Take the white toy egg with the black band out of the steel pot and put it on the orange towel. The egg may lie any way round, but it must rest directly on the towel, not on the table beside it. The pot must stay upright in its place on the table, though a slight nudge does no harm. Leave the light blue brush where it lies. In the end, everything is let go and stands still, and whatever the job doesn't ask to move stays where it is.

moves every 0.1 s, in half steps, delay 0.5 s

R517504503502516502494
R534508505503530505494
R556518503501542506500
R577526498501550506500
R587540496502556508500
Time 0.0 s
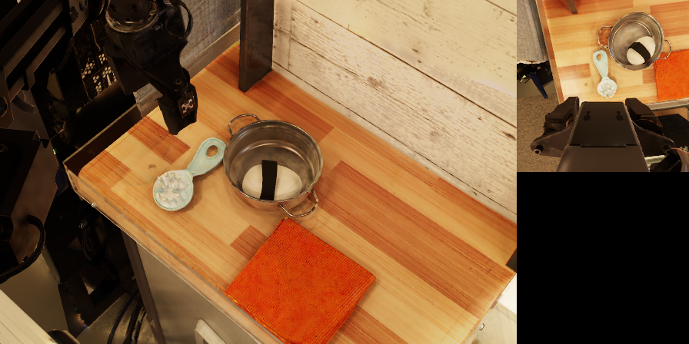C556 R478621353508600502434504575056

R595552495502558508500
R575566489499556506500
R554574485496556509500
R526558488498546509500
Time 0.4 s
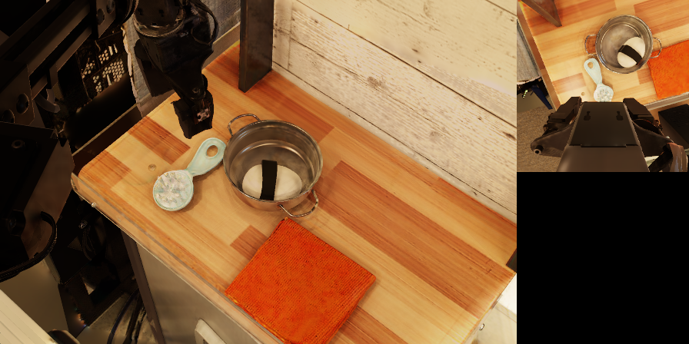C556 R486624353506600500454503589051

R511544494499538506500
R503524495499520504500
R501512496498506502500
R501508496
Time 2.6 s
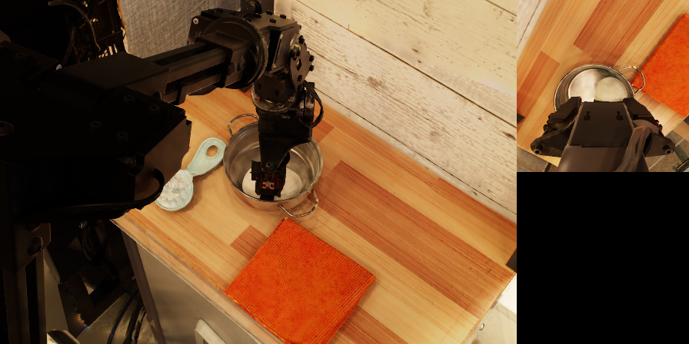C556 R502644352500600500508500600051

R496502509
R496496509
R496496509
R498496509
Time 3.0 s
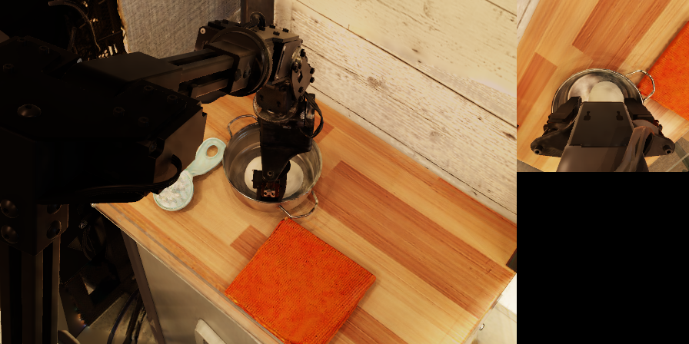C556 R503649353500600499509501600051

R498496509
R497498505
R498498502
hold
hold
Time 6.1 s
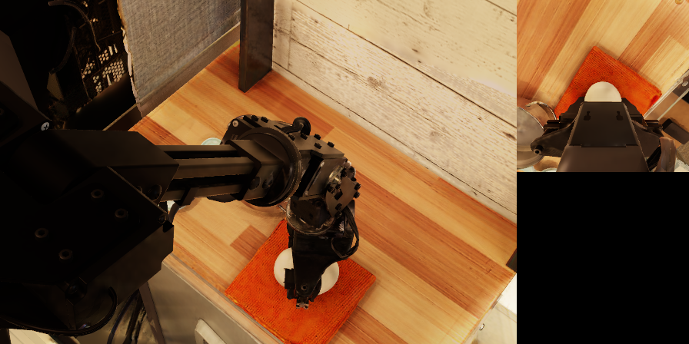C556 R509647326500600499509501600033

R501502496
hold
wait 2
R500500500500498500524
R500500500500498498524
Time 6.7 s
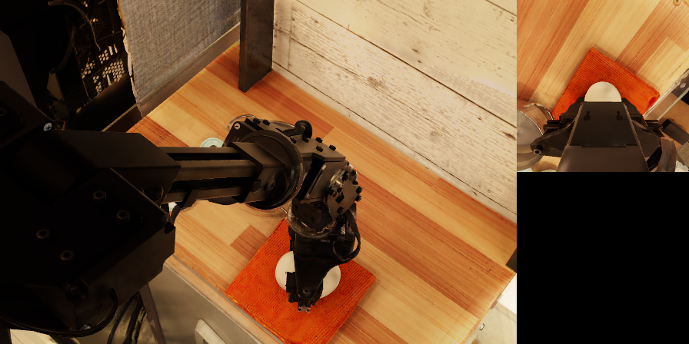C556 R509647325500600499509501600033

R500500500500500500520
hold
hold
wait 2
R500478502
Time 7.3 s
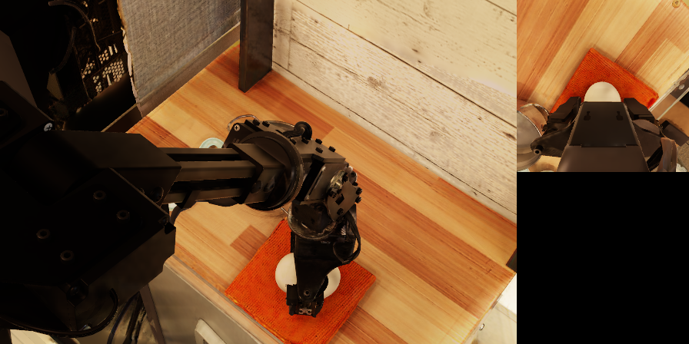C556 R509647325500600498507502600055

R500458502
R500430502
R505406505
R507416507505500495500
R506438507505500495500
R501468504
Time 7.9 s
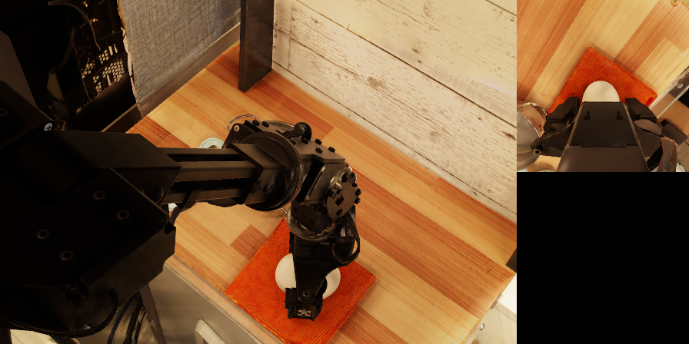C556 R508646323498600496507505600055

R501484504
R500494502
R500492502
R500494502
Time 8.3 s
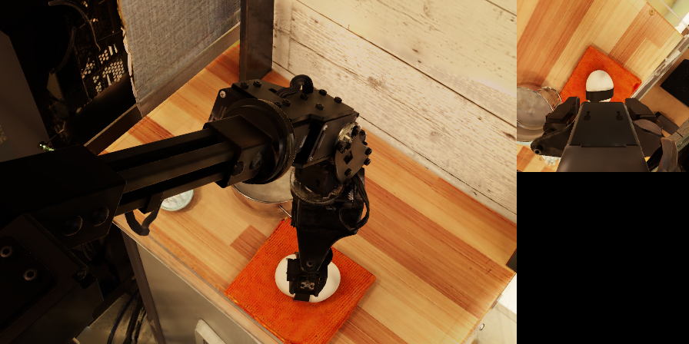C556 R509632324498600496508504600055

R498494502
R498494502
hold
hold
hold
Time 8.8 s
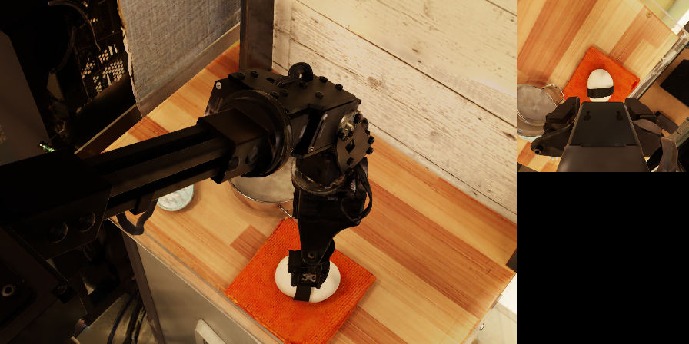C556 R509631324499600497508503600055

hold
hold
hold
hold
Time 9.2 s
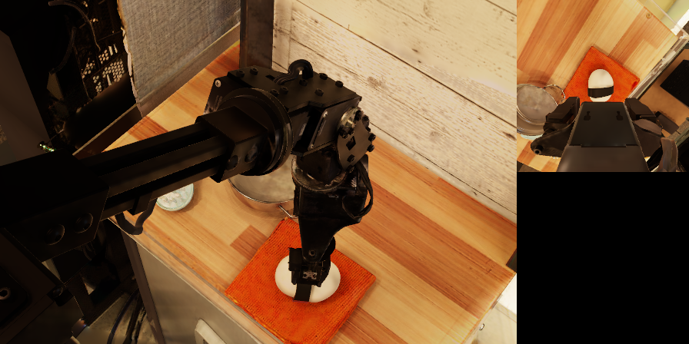C556 R509630324499600497508503600055

hold
hold
hold
hold
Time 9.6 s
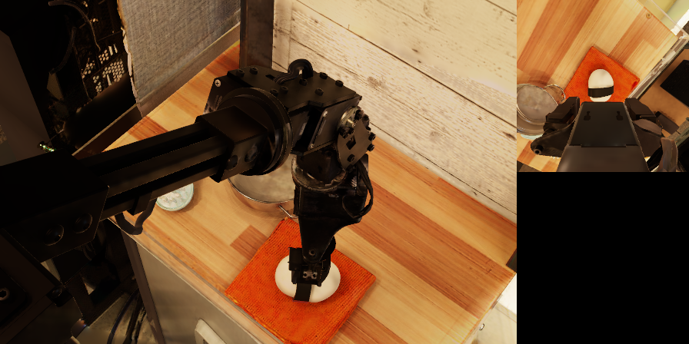C556 R509630324499600497508503600055

hold
hold
hold
hold
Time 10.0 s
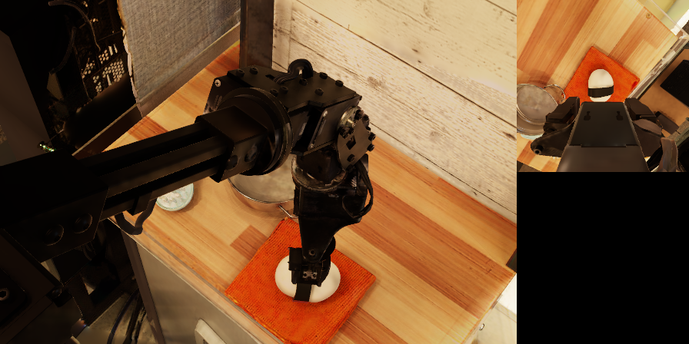C556 R509630324499600497508503600055

done
